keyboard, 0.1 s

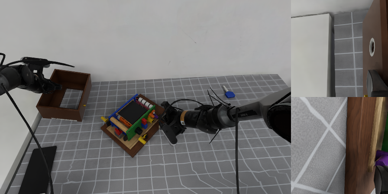R 48 559 378, -56 65 51, -49 -76 43, 0. L -408 454 459, -18 80 56, 98 22 0, 6. Camera 597, -2 75 66, 100 3 0

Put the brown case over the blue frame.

L> d4 r10 i1 e3 j3 x6
